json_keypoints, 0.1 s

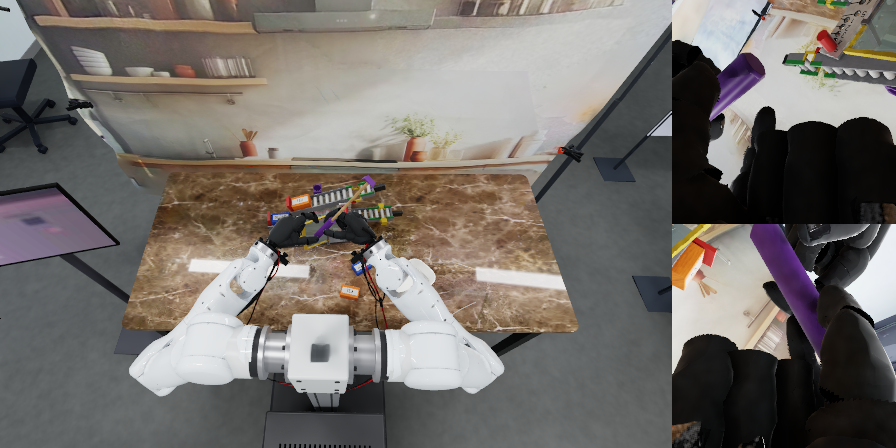R 390 9 353, -6 99 15, -100 -5 -4, 18, tips 13 -129 205, 18 -157 188, -24 -127 100, -12 -128 91, 9 -120 81. L 398 44 310, 8 -97 -25, 98 3 17, 41, tips -32 118 205, -19 165 198, -28 125 101, -16 123 93, 2 118 87. Camera -164 -33 1264, 53 1 -85, 3 -100 0
{"right": {"points": [397.3, -109.5, 334.9, 409.2, 9.9, 353.9, 371.2, 7.9, 352.5], "thumb": [12.7, -128.8, 204.6], "index": [17.6, -156.8, 188.3], "middle": [-24.2, -126.9, 99.8], "ring": [-12.5, -128.5, 91.3], "little": [8.7, -120.0, 81.5]}, "left": {"points": [389.3, 160.3, 340.4, 428.4, 45.4, 315.7, 368.2, 43.5, 305.2], "thumb": [-31.7, 117.7, 205.0], "index": [-18.7, 164.8, 198.5], "middle": [-28.4, 125.4, 100.6], "ring": [-16.2, 122.6, 92.9], "little": [2.4, 117.7, 86.6]}}

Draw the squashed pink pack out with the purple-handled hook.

{"right": {"points": [397.4, -109.5, 334.8, 400.2, 9.4, 353.5, 380.3, 8.4, 352.8], "thumb": [12.5, -129.0, 204.6]}, "left": {"points": [388.2, 172.3, 343.1, 429.1, 57.6, 318.1, 365.7, 55.6, 306.9], "thumb": [-31.4, 118.0, 204.9], "index": [-18.3, 164.3, 198.3], "little": [2.3, 117.7, 86.5]}}
